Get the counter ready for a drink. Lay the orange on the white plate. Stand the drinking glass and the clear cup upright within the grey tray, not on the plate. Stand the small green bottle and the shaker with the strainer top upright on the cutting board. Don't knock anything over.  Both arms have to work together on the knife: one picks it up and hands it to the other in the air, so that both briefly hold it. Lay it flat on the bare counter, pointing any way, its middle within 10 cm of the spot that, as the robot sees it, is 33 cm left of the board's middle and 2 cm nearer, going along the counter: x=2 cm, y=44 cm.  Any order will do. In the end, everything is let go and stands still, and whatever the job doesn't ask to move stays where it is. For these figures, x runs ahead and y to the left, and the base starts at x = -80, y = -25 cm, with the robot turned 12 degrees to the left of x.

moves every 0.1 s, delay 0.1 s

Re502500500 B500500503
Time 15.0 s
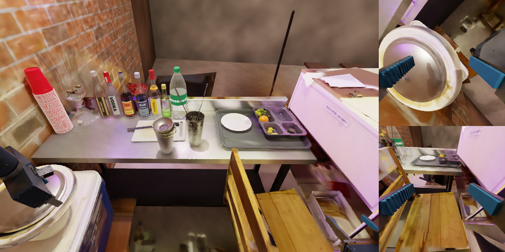C538 R609633311500534594600497502091e610612168 L392627327498597525575518436092e355602283 E500537

R502500500500500500500e506500500 L498502498
R501499502500498500500e512500502 L498503498
R500498503501497500500e519500503 L499502499
R499496504501497501500e524498504
R498494505501496501500e530498507
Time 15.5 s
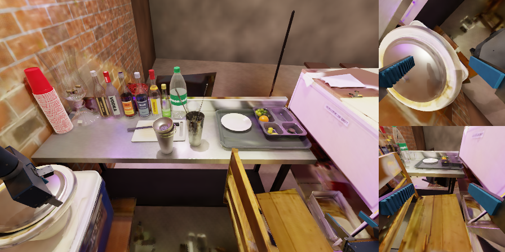C538 R608631312495532595600499505091e617612169 L392627327498597525575518436092e355602283 E500537

R497493506502494502500e535496509
R496492507501493501500e538494511
R494492507500493502500e542492515
R493491507501492502500e545488517
R492491507500491502500e547483520
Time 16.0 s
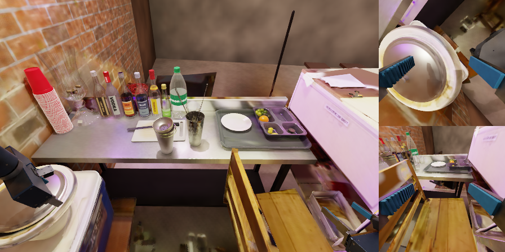C538 R603626315481529594598505518091e637609176 L392627327498597525575518436092e355602283 E500537

R492491506499491502500e547480524
R491491505498490501500e547475527
R490492505497490501500e546470531
R489492504496490501500e543465534
R489493503495490500500e539461536
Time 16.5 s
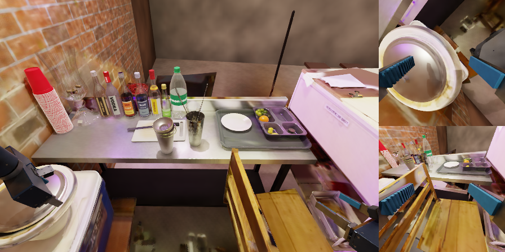C538 R596621318462531587592513536091e661596190 L392627327498597525575518436092e355602283 E500537

R490494502494491500500e535456538
R490495501493491499500e530451539
R491496500492492498500e524448541
R492497500491493497500e517445541
R493499499491493496500e510442540
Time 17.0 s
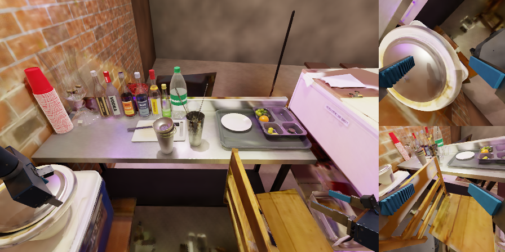C538 R589618317448543574585521548091e677570211 L392627327498597525575518436092e355602283 E500537

R495499498490495495500e503441538
R496500498490496494500e496440537
R498501498490498494500e489440535
R500502497490498492500e482442532
R502501498490500492500e476444528
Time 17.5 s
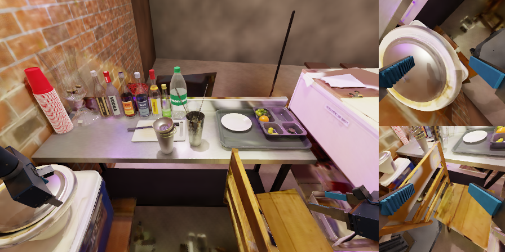C538 R587619315447561559584525549091e676539231 L392627327498597525575518436092e355602283 E500537

R503501498491501492500e472447525
R504501498492502491500e468451522
R505501499493503490500e464455519
R506501499493504491500e462460516
R507500499494504492500e462465512
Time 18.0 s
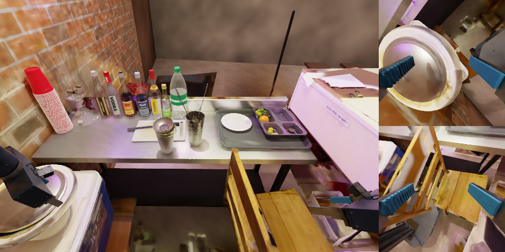C538 R589621313461578548589520540091e660512243 L392627327498597525575518436092e355602283 E500537

R507499500496504492500e462469510
R507499501497504491500e462473508
R507499501498504492500e464478507
R506499501498504494500e470483504
R505499501498502494500e472486503
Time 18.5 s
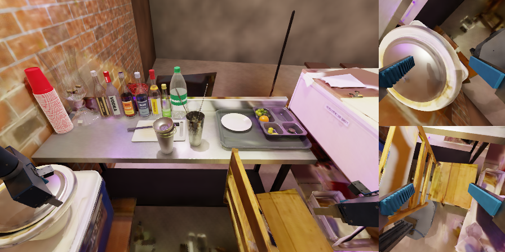C538 R594621312477587544596511527091e640497248 L392627327498597525575518436092e355602283 E500537

R504498501499502494500e475489502
R503498501500502495500e479491501
R502499502500502497500e487495500
R501499502e495498500
R499499502e500500499
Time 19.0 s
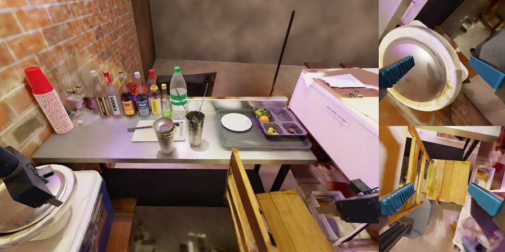C538 R596621312486589543597504523091e629492249 L392627327498597525575518436092e355602283 E500537

R499499502
R499499502
R499499502
hold
B500495500
B500490500
B500486500
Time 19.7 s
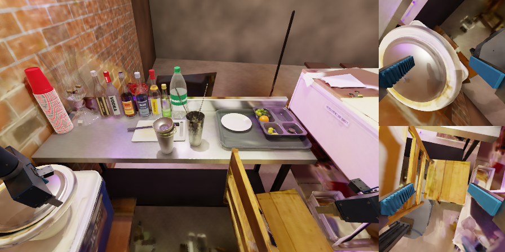C538 R596620312486589543597504523091e629492249 L392627327498597525575518436092e355602283 E500537

B500482500
B500481499
B500481499
B500481499
B500481500
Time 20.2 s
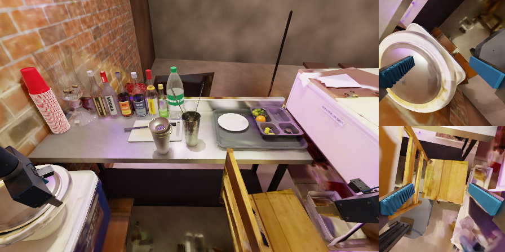C537 R599620310487589543598504521091e631491246 L395627329498597525574518435092e357601286 E500537

B500481500
B500481499
B500481499
B500481499
B500481500
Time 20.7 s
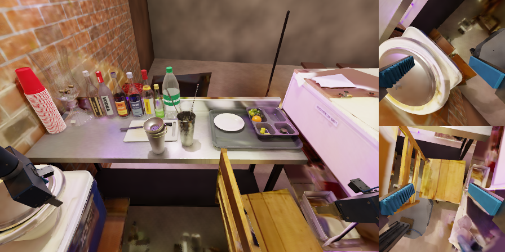C537 R596619313487589543597504522091e629490249 L392626330498597525574518436092e355600287 E500537

B500481500
B500481499
B500481499
B500485500
B500490500
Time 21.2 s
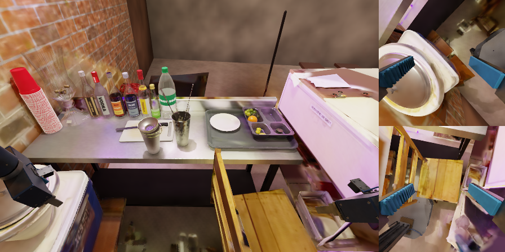C537 R594621313487589543597504522091e627492249 L391628329498597525575518436092e353602285 E500537

B500494500
hold
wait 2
Le499500500
L499501501e497499498
L498501502501499499500e494498496
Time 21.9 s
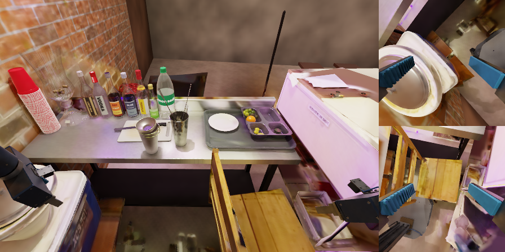C537 R594621313487589543597504522091e627492249 L390628329498597525575518436092e352602285 E500537

L498501503502498498500e491498494
L497502505502498498500e489496492
L495503506502497498500e486494490
L494503506503497497500e484493488
L494502507503497497500e483492486
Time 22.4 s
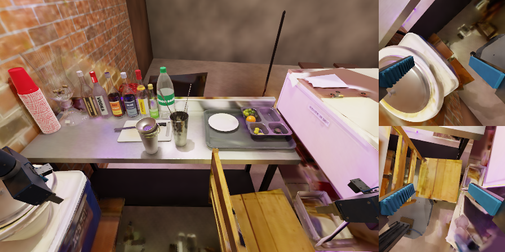C537 R594621313487589543597504522091e627492249 L388629332500596529578518440092e346600281 E500537

L493501508503497497500e481489486
L492500509504497497500e480487483
L490500510505496497500e479485481
L490499511506496496500e478483479
L489497511506497496500e479480478
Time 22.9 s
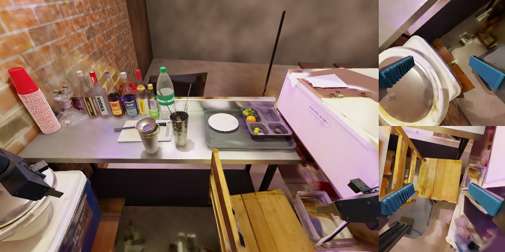C537 R594621313487589543597504522091e627492249 L384629337505593537582517446092e336593272 E500537

L488495511506497497500e480476479
L488493512507498497500e481473479
L489491513507498497500e483470479
L490489513507498498500e485467480
L491487513508500498500e487465480
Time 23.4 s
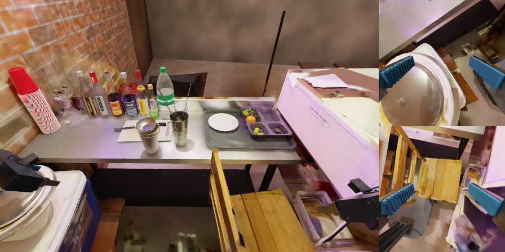C537 R594621313487589543597504522091e627492249 L378625344509587549586518452092e326579260 E500537

L492484513508500498500e489462479
L494483512508501498500e493460481
L497481511509502498500e496458482
L500480510508503498500e499456485
L503479510507504499500e503455488
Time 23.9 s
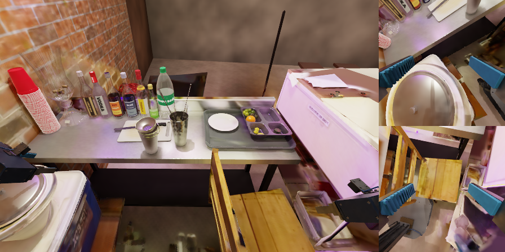C537 R594621313487589543597504522091e627492249 L376616351514577562586522454092e322557250 E500537

L507480508507505499500e507454492
L511477508507506499500e510453492
Re500497509 L515480506506507499500e513455496
Re500493510 L519481504506508499500e515454499
R500498499e500493509 L522481502505509498500e518457502
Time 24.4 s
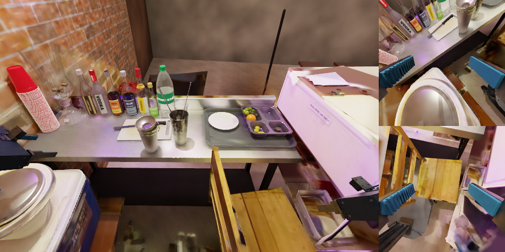C537 R591619312487589543598504522091e623491246 L380600355525568569580526446092e325530246 E500537

R500498499e499493509 L527482500504510499500e519461505
Re499493510 L530484498503510498500e518469508
Re499493511 L533487495502512499500e515476509
Re500493512 L535490493502513499500e512482510
Re500493512 L537492490501512498500e516480512
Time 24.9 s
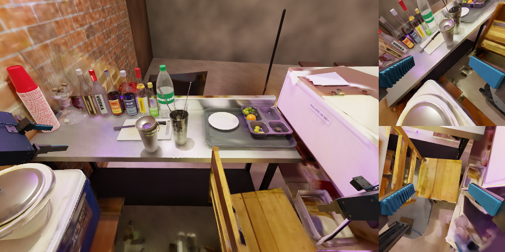C537 R591619312487589543598504522091e623491245 L396592354541562567569526433092e342506248 E500537

Re500493512 L539493488499511497500e519480514
Re500493513 L539495486498512498500e521481516
Re500493513 L539498483498512497500e524481517
Re499493513 L539500481497512497500e527482519
Re499493513 L537501480496512497500e528484519
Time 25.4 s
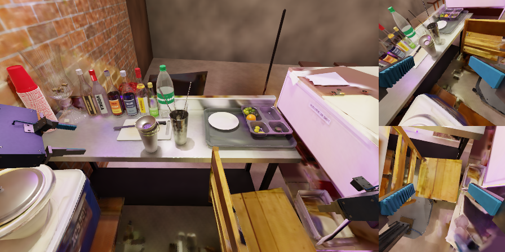C537 R591619311487589543598504522091e623491245 L417588346558560554554521418092e360495253 E500537

Re500493513 L536503478496512497500e529485520
Re500494513 L534503478495510497500e529487519
Re500494513 L531504478495510497500e529489519
Re500493513 L529504478495510497500e528491519
Re500493513 L526504478495508497500e527492517
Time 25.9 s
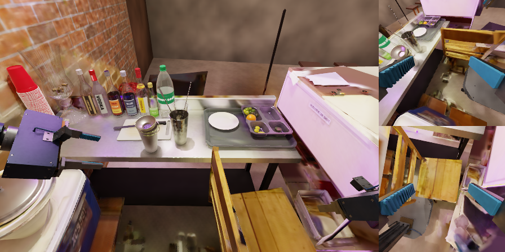C537 R591619312487589543598504522091e623491245 L436589334572560535536511407092e378491260 E500537

Re500493513 L524504478495507497500e525493516
Re499493513 L521504480495507498500e522495516
Re499493513 L518503483496506498500e520495515
Re500493513 L515503485496505498500e517496514
Re500493513 L512503487496504499500e514496513
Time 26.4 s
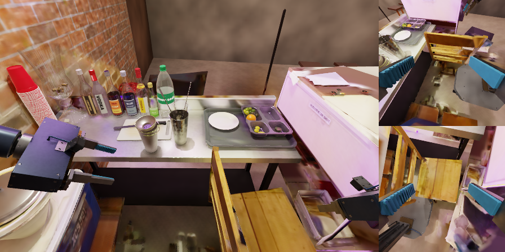C537 R591619312487589543598504522091e623491245 L447590324578559520524502403092e391490264 E500537

Re499493513 L509502489497504499500e511496512
Re499493513 L506502492498503499500e507496511
Re499493513 L504502496e504495509
Re500494513 Le501494508
Re500494513 Le499494507
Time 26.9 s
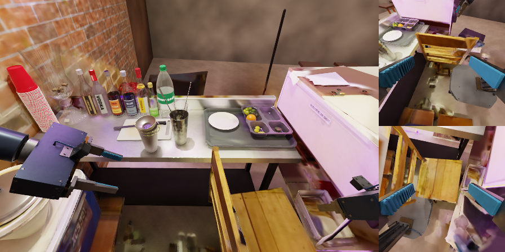C537 R590618312487589543598504522091e623491245 L451591319580559514519497402092e396491266 E500537

Re500493513 Le499494508
Re500493513 Le499494507
Re500493513 Le499494507
B505501500
B509503500
B513505500
B517507500
B518508500
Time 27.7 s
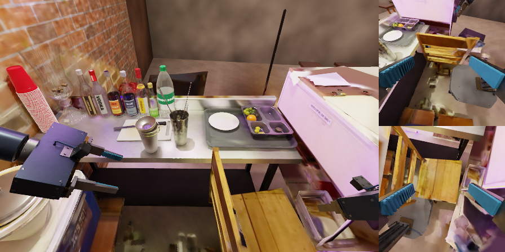C537 R590618312487589543598504522091e622491245 L451591320580559514519497402092e396491266 E500537

B519509500
B519509500
B519509500
B519509500
B519509500
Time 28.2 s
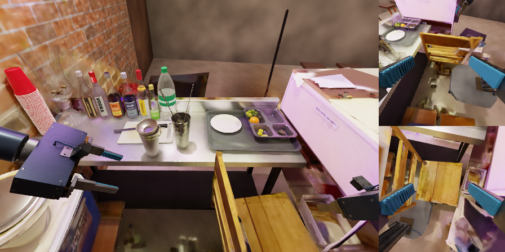C537 R594616314487589543597504522091e627489247 L454588320580559514519497402092e400488267 E500537

B519509500
B519509500
B519509500
B519509500
B519509500
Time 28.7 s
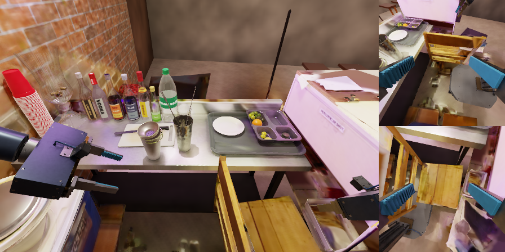C538 R593617313487589543597504523091e626490246 L453590318580559515520497402092e400490264 E500537

B519509500
B519509500
B519509500
B519509500
B519509500
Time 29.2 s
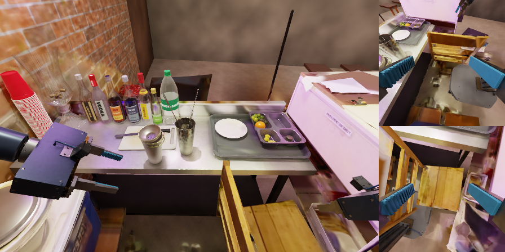C537 R598616312486589543597504524091e632489246 L458589316580559515521497402092e405489262 E500537

B519509500
B518509500
B518509500
B518509500
B519509500
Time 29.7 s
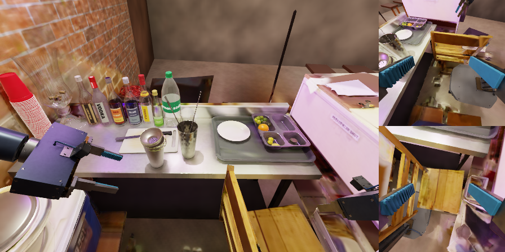C538 R592617314486589543597504523091e625490247 L453590319580559515520497402092e399490265 E500537

B519509500
B519509500
B519509500
B519509500
B519509500
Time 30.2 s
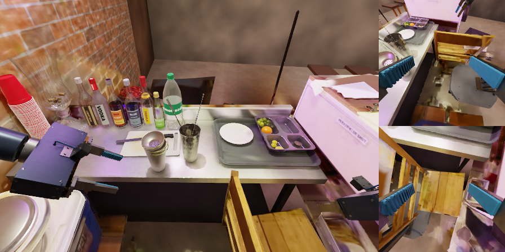C538 R590616315487589543598504522091e622489248 L451589322580559514519497402092e396489269 E500537

B519509500
B519509500
B519509500
B519509500
B519509500
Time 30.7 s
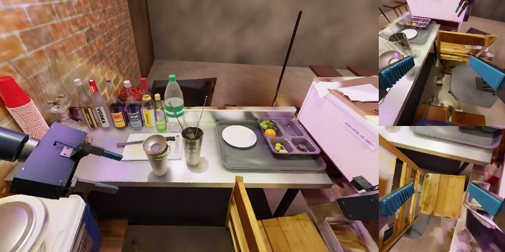C537 R594616315487589543598504522091e627489248 L455589322580559514519497402092e400488269 E500537

B519509500
B519507500
B519505500
B520503500
B520502500
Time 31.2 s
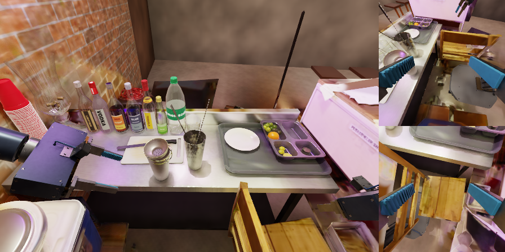C539 R594618313487589543597504523091e627491246 L454591318580559515520497402092e401491265 E500537

B520502500
B520502500
B520502500
B520501500
B521501500
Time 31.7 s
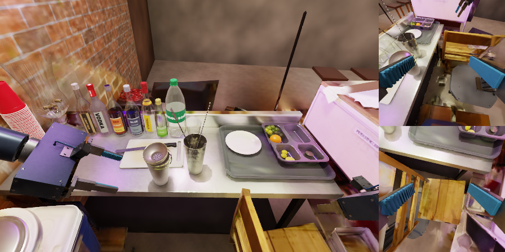C538 R593616314487589543597504523091e626489248 L454589320580559514520497402092e400489266 E500537

B521501500
B521501500
B521501500
B520501500
B520501500
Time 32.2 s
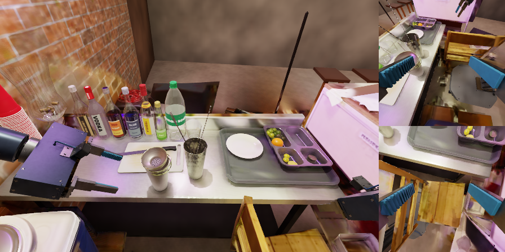C537 R595616314487589543597504523091e628489247 L455589320580559514520497402092e401489266 E500537

B520501500
B520501500
B521501500
B521501500
B521501500
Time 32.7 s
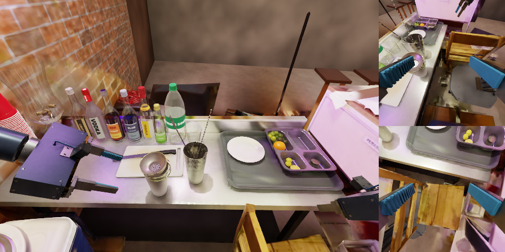C538 R595617312487589543597504522091e627490246 L455590319580559514519497402092e401490265 E500537

B520501500
B520501500
B520501500
B520501500
B520501500
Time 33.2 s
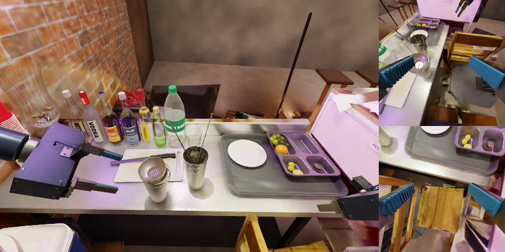C538 R596618315486589543597504524091e629491249 L456591319580559515521497402092e403491265 E500537

B521501500
B521501500
B521501500
B521501501
B520501500
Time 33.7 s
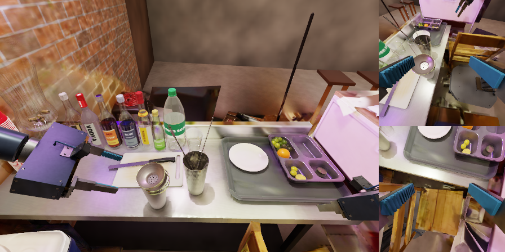C538 R596617314486589543597504523091e630489248 L457589319580559515520497402092e403489265 E500537

B520501500
B520501500
B520501500
B520501500
B520501500
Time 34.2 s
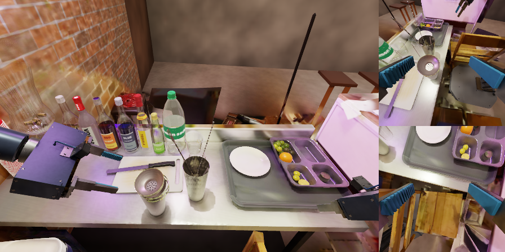C537 R596620317487589543597504522091e628493250 L456593323580559514519497402092e402493270 E500537

B521501500
B521501500
B521501500
B521501500
B520501500
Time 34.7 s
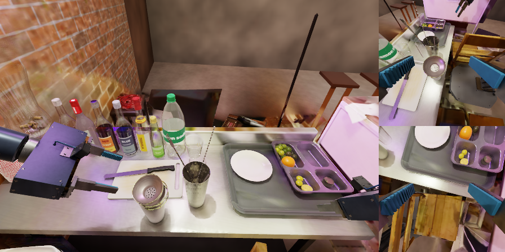C538 R593620311487589543597504522091e626493244 L454593318580559514519497402092e399493264 E500537

B520500500
B520500500
B520500500
B520500500
B521500500
